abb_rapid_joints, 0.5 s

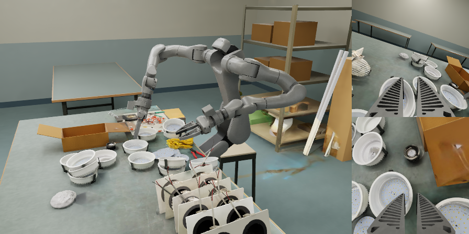R joints 25 -53 -118 -119 152 -2 -52, 518 -97 67, 33 18 -93, -17 -95 -24, 30. L joints 145 16 -17 -161 -42 12 14, 369 268 196, 94 -2 -33, 9 -95 30, 35. Camera 894 1617 823, -33 -88 -34, -94 35 0
T_ROB_R: MoveAbsJ [25.2,-53.4,-117.6,-119.1,152.1,-1.9,-51.7], vmax, fine, tool0;
T_ROB_R: g_MoveTo 29.6;
T_ROB_L: MoveAbsJ [144.8,15.8,-16.5,-161.4,-41.9,12.2,14.4], vmax, fine, tool0;
T_ROB_L: g_MoveTo 34.7;

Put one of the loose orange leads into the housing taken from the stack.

T_ROB_R: MoveAbsJ [36.1,-63.0,-123.5,-123.0,154.4,-17.3,-52.8], vmax, fine, tool0;
T_ROB_R: g_MoveTo 23.2;
T_ROB_L: g_MoveTo 35.8;
